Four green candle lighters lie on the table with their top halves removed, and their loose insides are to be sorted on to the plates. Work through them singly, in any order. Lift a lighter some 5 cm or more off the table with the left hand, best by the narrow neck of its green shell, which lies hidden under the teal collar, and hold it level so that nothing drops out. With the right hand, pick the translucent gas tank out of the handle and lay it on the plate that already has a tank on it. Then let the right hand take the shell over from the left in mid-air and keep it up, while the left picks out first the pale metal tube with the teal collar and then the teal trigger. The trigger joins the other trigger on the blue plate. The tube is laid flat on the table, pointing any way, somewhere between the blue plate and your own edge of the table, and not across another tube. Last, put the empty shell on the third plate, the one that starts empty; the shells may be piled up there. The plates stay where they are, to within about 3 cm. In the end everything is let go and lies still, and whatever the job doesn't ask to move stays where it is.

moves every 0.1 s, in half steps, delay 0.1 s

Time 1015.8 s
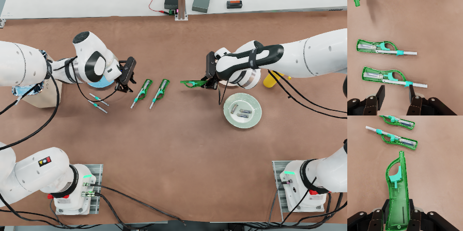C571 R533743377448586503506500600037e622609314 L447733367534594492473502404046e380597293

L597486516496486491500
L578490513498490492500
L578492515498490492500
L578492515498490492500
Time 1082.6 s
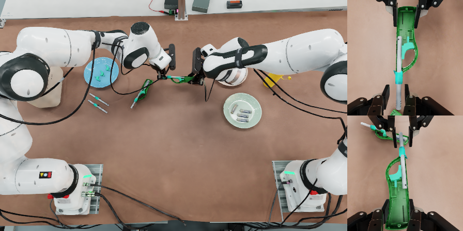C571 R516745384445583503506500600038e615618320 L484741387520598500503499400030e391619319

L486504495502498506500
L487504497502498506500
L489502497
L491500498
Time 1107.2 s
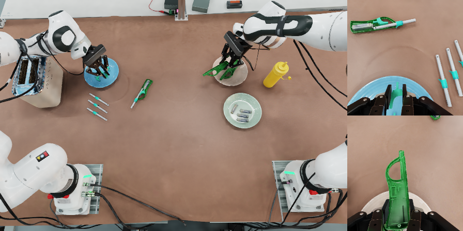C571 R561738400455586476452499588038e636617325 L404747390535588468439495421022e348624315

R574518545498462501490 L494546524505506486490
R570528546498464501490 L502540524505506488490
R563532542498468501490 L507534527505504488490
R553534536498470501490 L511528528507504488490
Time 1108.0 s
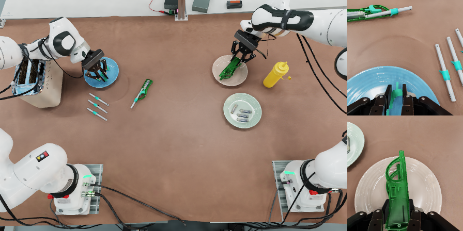C571 R578747410464587466430499571038e640629334 L400755390536587466438495422022e345630318

R517518508498494499490 L515508527508504490490
R517514508 L513508528508504490490
R514514505 L514508523506504490514
R512514505 L512506515502502493512
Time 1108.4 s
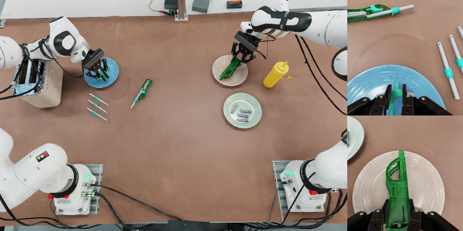C571 R579750411464587465430499571038e640631335 L400755392537587468437498422022e344631318

R509514504 L509504510501500496512
R507514504 L505498505501500498508
R507508504 L502496501
R507504504 L499494498
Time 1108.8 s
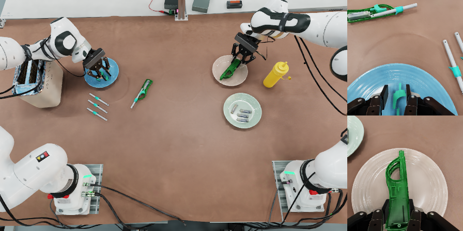C571 R580752411464586465429500571038e640633336 L402757394539586468437500423034e344634319

R506500507 L497494497
R506498507 L497496495
R506498507 L495496495
R505498505 L494496493
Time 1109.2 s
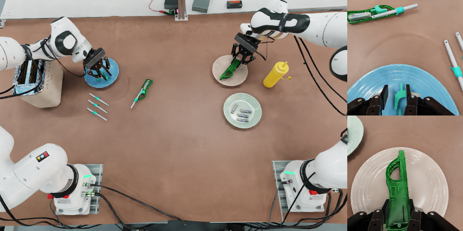C571 R580752411464586465429500571038e640633336 L402757394539586468436501423034e344634319

R505498503 L495496495
L495496495
L497496495
L498496492
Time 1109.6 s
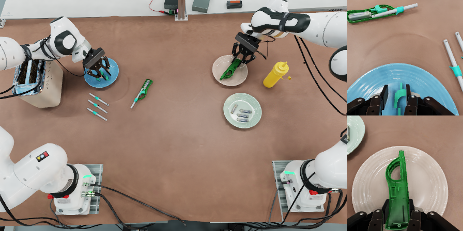C571 R581752412465586464429500570038e640634337 L402756394540586469437501423034e344634319

L498498492
L500498492
L498498494
hold
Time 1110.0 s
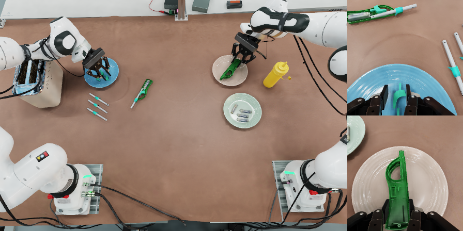C571 R581752411465587464428500569038e640634337 L402756394539586468436501423034e344633319

hold
hold
hold
hold
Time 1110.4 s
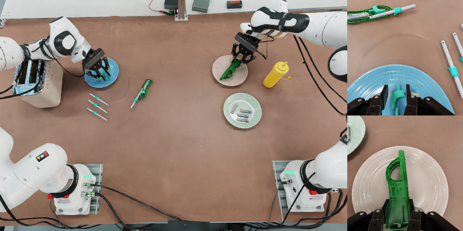C571 R581752411465587464428500569038e640634337 L401756393539587468436500423034e344632318

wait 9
R499500498500500500514 L506478498
R500500500500500500514 L507456496
R499500498500500500514 L515438486502490506500
R499500498500500500512 L516424475503480512500
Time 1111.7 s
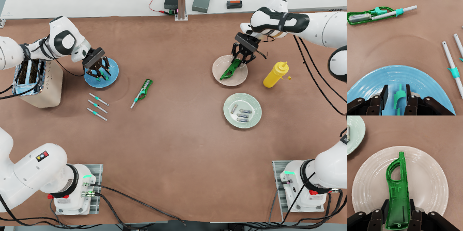C571 R581752411465587464428500569046e640634337 L402754394539587469437501422034e344631318

R500478500 L520428464505470519500
R499458498 L519436456508462525500
R499428498 L518450450511458526500
R499404498 L517458448511456526500
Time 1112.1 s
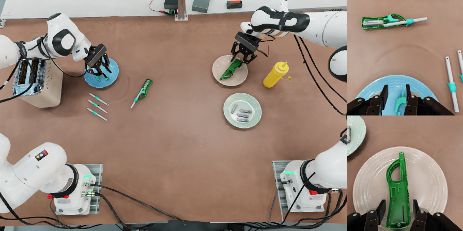C571 R581751412465587464428500569052e640633336 L407746392536590478450499414034e347621312

R499412496 L509468456509466520500
R501412496 L511470456509464518500
R498418494 L516470459511460518500
R498442492 L524472459513454519500
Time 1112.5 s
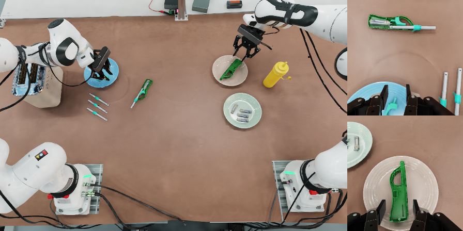C571 R581738412466587464427500568052e640628333 L410742386530595489468500405034e354609304

R496464493 L527472454516452521500
R496482491 L529474451516450521500
R494494491497504503500 L529474451517450518500
R494496491497504503500 L531476453517448516500
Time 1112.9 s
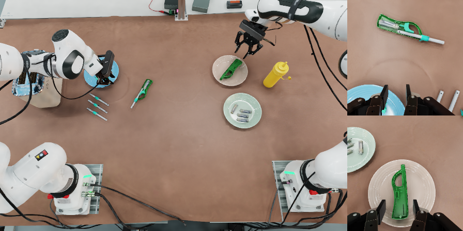C571 R581733412467587464427500568052e640625332 L416740379524597504495505400034e365600295

R494496491497504503500 L532476455516448514500
R494496493497504503500 L534480456516446512500
R494498493 L535482458515446511500
R495498495 L536486462514446507500
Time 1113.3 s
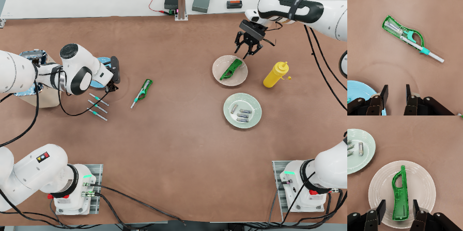C571 R581732412466587464427500569052e640625332 L422739372517598514519510402034e376595289

R497498497 L536488464513446503500
L537492466510446499500
L539496467507448496500
L539500469505448495500
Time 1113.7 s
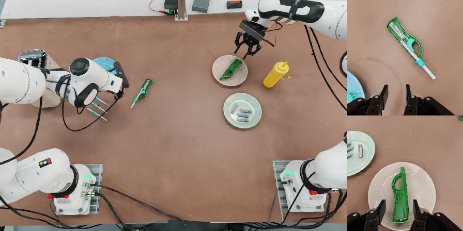C571 R581732411465586463428500569052e641625332 L428740364512597522546514413034e384593284

L542502470504448493500
L542508472502448491500
L543510474499448488500
L532506488500464492500
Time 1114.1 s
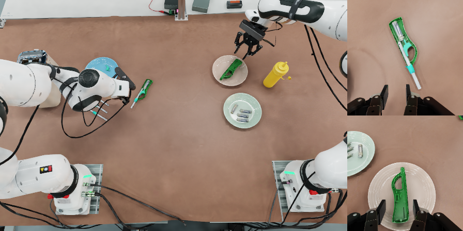C571 R581732411465586463428500569052e641625332 L433742358509596525570512429034e387593283

L527514493497470490500
L524520496496472491500
L526524497496472491500
L525522500494480493500
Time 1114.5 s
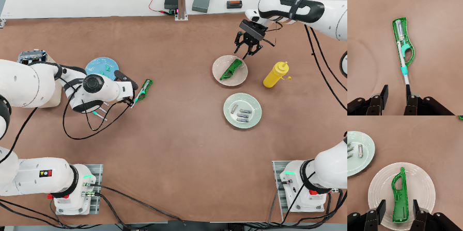C571 R581732411465586463428500569052e641625332 L437744355509596526582508443034e388593284

L524524506495484495500
L522522515495486495500
L520522520497484495500
L520524522497484495500
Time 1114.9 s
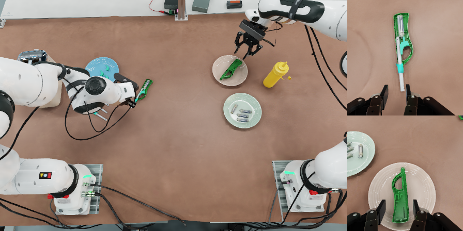C571 R581732411465586463428500569052e641625332 L438746352509597524588503452034e389594286

L522526521497486495500
L522526521495486495500
L520520520497492497500
L516514521
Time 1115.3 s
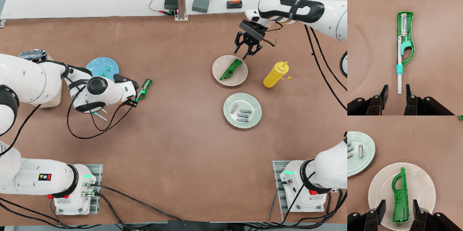C571 R581732411465586463428500569052e641625332 L439749352510597522592500460034e389596289

L513510519
L513506519
L513504519
L513504519
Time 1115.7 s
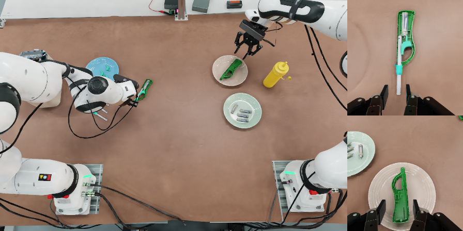C571 R581732411465586463428500569052e641625332 L440750353510597522592499461034e389596291

L511506518
L507506513
L503506505
L498504501
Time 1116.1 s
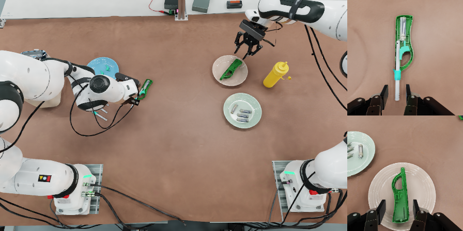C571 R581732411465586463428500569052e641625332 L441750355511597522592499461034e390597292

L496500499
L494498500
L496496499
L496496499
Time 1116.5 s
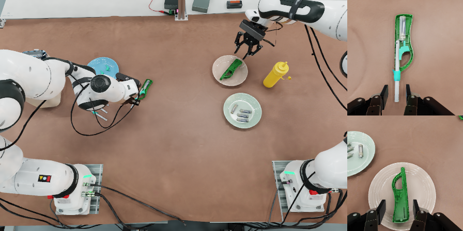C571 R581732411465586463428500569052e641625332 L441751355511597522592499461034e390598293

L498496499
L498496499
L498494501
L498494501
L498494501
L498494501
L498494501
L498496501
hold
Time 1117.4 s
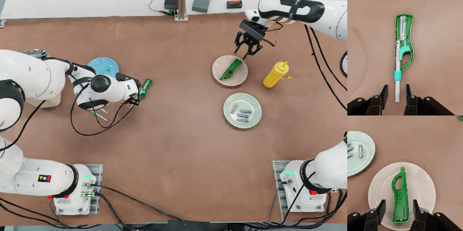C571 R581732411465586463428500569052e641625332 L441751355510597522592499461034e390598293

hold
L499500496
L499500496
L499500496
L502514501
L504528507
L506528509
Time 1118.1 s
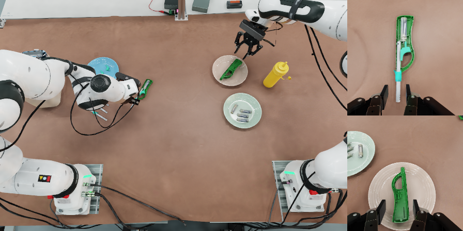C571 R581732411465586463428500569052e641625332 L441750355509597523592500461034e390598293

L512536515
L517542518
L518546520
L517548518
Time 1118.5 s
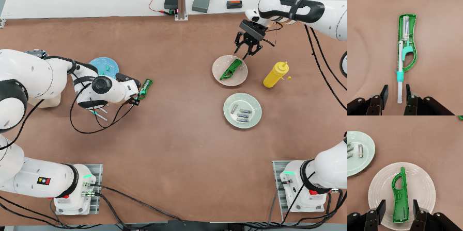C571 R581732411465586463428500569052e641625332 L440752356508597523592502461034e392598294

L516546514
L516544512
L515538511
L513536511
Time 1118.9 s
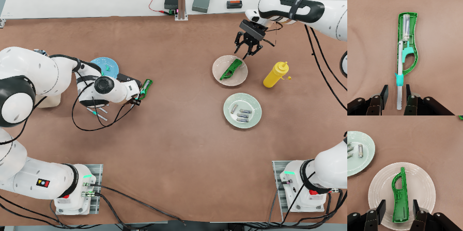C571 R581732411465586463428500569052e641625332 L441756357508597523592502462034e394601298

L513536509
L512532507
L512528507
L512526505
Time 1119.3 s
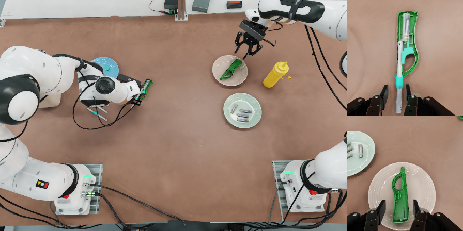C571 R581732411465586463428500569052e641625332 L441757358508597523592501462034e395602299

L510524506
L510522506
L510522506
L507522504
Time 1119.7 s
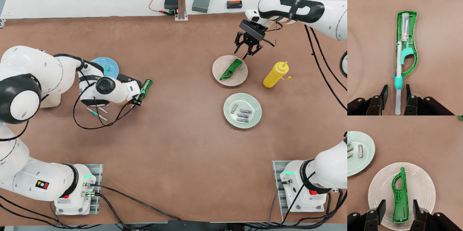C571 R581732411465586463428500569052e641625332 L442758358509597523592501461034e395603300

L505518503
L505510503
hold
hold
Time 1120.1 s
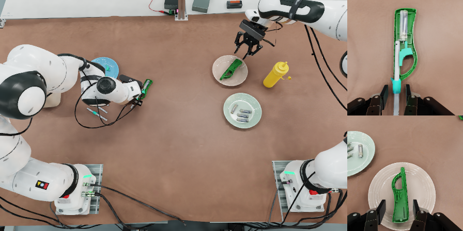C571 R581732411465586463428500569052e641625332 L443761359510597522592499461034e396605303

L499496496
L499496496
L497496497
L497496497
L497496497
L497496497
L497496497
L497496497
L497496497
L497496497
L497496497
L497496497
L497496497
L498496499
L498496501
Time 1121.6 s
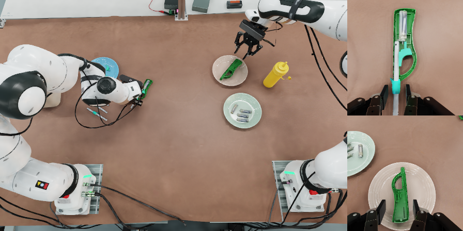C571 R581732411465586463428500569052e641625332 L443761358510597522592499460034e396605303

L499496502
hold
hold
hold
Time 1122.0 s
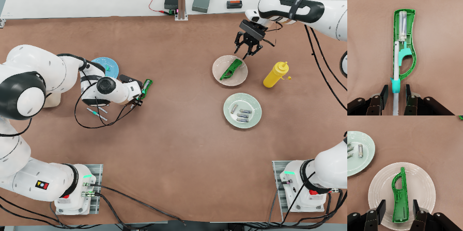C571 R581732411465586463428500569052e641625332 L443760358510597522592499460034e396604302

hold
hold
L500502500500498500478
L500502500500498500478
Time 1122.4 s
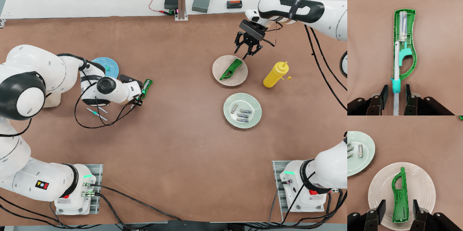C571 R581732411465586463428500569052e641625332 L443760358510597522592500460034e396604302

L500502500500500500478
L500502500500500500492
hold
hold
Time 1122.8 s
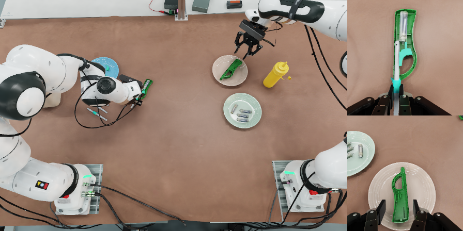C571 R581732411465586463428500569052e641625332 L443760358510597522592500461012e396604302

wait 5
L500502500500500500487
L500502500500500500487
L502502499500502500487
hold
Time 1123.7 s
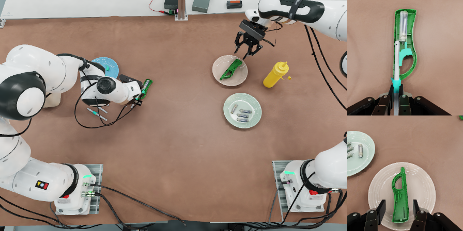C571 R581732411465586463428500569052e641625332 L442760358510597522592500461012e396604302

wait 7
L502492501
L505482503
L515468509
L519454516
L526444528501510502490
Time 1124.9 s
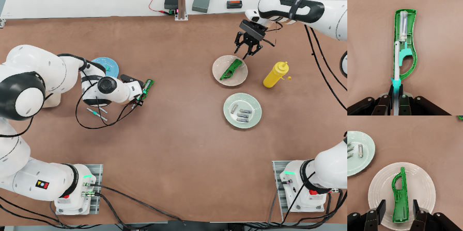C571 R581732411465586463428500569052e641625332 L445759358511597522592499460012e396604302

L532438535501520502490
L540442543502534501490
L546448548502542501490
L552458550501548502490
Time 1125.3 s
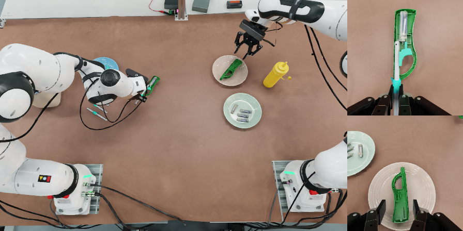C571 R581732411465586463428500569052e641625332 L451753362513597520586499449012e391602301

L559466551500550500490
L567474551498550499490
L571482552495550497490
L576486553495550495490
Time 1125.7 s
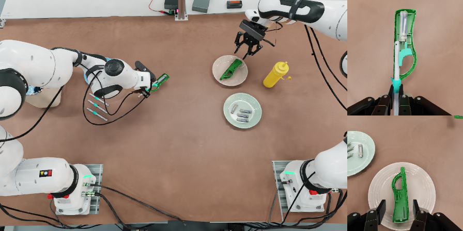C571 R581732411465586463428500569052e641625332 L459747368515597518567503426012e387604304

L579486556495552495490
R488484493502508499470 L581486555494552493490
R478466485501516498470 L581486555492552494490
R455458468501526496470 L576486553492546494490
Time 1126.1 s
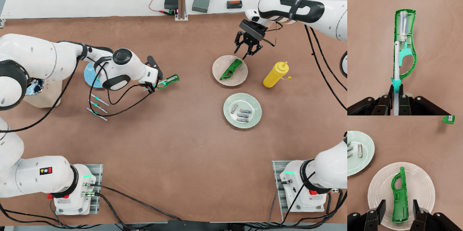C571 R580732412465587464429500570044e640624331 L467745374518597514547504412012e385609310

R437454450500534494484 L573486551494542491490
R433462443500532494500 L564484545494536491490
R430472436500534492500 L558484541494534491490
R427480434500536492500 L553482538494532493490
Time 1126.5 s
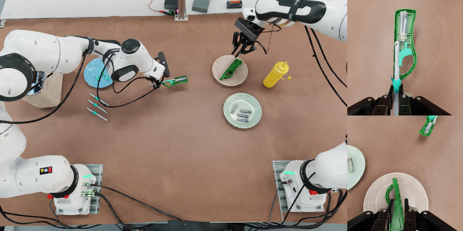C571 R571726408462588471438500579022e638617325 L476745379520598509526503404012e384616317

R423486435500538494500 L553482538494530493490
R443490447498530494500 L543482532494522493490
R441494449498530494500 L543482530494520493490
R437494450498532494500 L542482526494520493490
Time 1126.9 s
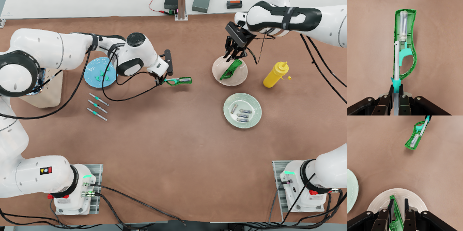C571 R560724399461589478452501588022e634610318 L481745383521598505511502401012e384621322

R425496449501536496500 L542480526494520493490
R437496456499528496500 L537480523494516493490
R433498456499530496500 L528482520494508493490
R429500457499532496500 L521482515494504493490
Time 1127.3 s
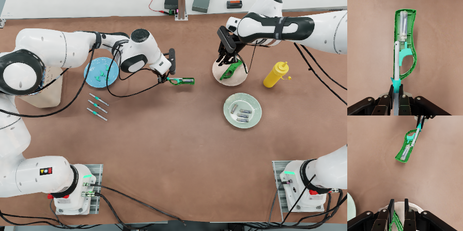C571 R551724394460590484464501593022e631607314 L484745385521598503503502400012e385624324

R421504457499536496500 L516482512494502493490
R434504461499528498500 L511480512494500493490
R433508464499528496500 L511478510495500495490
R437508471499530496500 L510480508497500495490
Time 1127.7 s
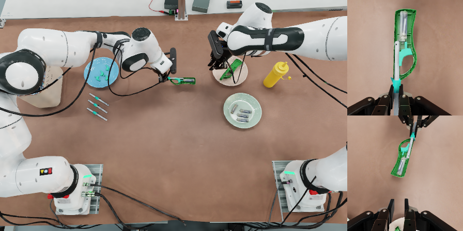C571 R540725389460591491478500597022e626606311 L486745386522598502501501400012e385626325

R438510477499530496500 L505486505
R445512479501526496500 L501494502
R461512485501518496500
R471514493501514496500 L498504499
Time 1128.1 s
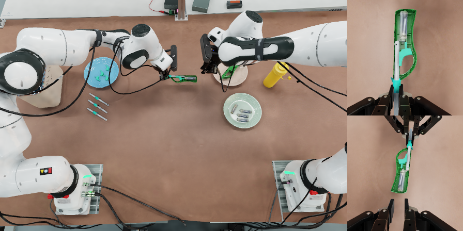C571 R530726385460591496490500600022e622606310 L487742387524597501501500400012e385626325

R477516498501512496500 L499502496
R478516502499512496500 L501502496
R475518500499512496500
R473520501499510496500
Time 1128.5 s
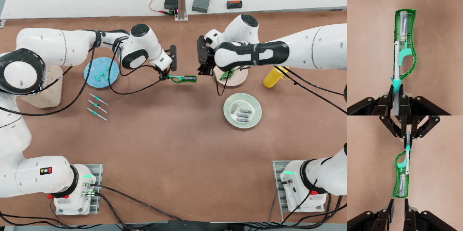C571 R527726384461592498497500600022e620606309 L487743387524597500501500400012e384626325

R472520503501510496500
R472520503501510496500
R472520505499508496500
R477516506499506498500
